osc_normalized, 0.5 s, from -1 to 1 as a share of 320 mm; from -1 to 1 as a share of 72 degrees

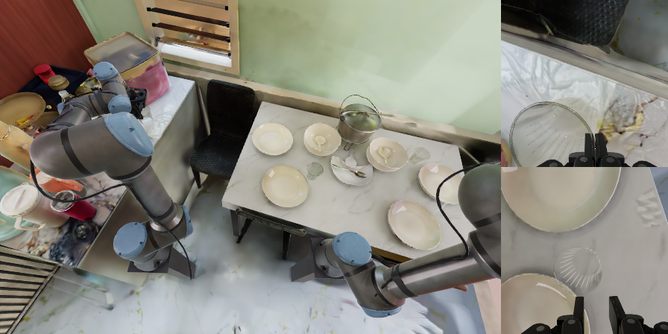R 179 -992 197, 13 17 -98, -57 -79 -21, 25. L 598 535 200, 20 1 -98, -98 -7 -20, 4. Camera -174 -13 1019, 52 -1 -85, 3 -100 3

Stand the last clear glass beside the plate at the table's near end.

[0.000, 0.000, 0.000, 0.000, 0.000, 0.000, 0.42, -0.054, -0.335, 0.054, -0.001, -0.001, -0.098, 0.99]
